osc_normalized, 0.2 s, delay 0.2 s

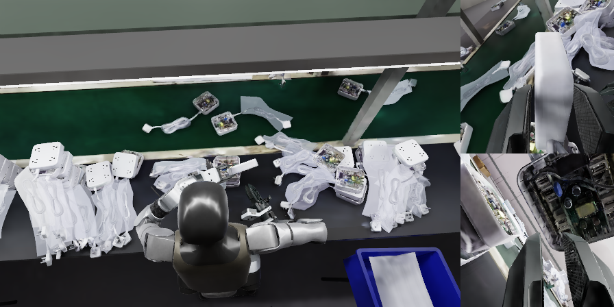R 229 -133 114, 86 44 26, 2 -52 85, 14. L 255 -72 212, 37 -91 -21, -88 -27 -38, 27. Camera -167 -48 1075, 49 -3 -87, -7 -100 -1

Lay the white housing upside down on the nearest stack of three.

[-0.068, -0.166, 0.022, -0.189, 0.045, 0.061, 0.67, 0.043, 0.023, -0.047, 0.058, -0.201, -0.011, 0.81]
